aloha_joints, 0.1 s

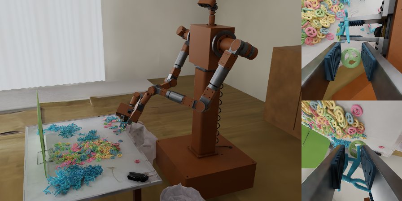R joints 121 -98 -87 -43 57 45 73, 607 -25 113, 56 69 -47, -83 45 -33, 21. L joints -114 -97 141 -79 -12 66 -26, 564 3 152, 37 -42 -83, -50 -84 20, 29. Camera 1023 1679 930, -32 -88 -34, -94 34 0
[-1.998, -1.695, 2.467, -1.378, -0.210, 1.149, -0.451, 0.33, 2.109, -1.719, -1.516, -0.753, 0.994, 0.779, 1.279, 0.24]

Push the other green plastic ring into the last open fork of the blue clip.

[-2.005, -1.697, 2.464, -1.366, -0.221, 1.139, -0.441, 0.00, 2.108, -1.719, -1.516, -0.746, 0.997, 0.779, 1.275, 0.00]
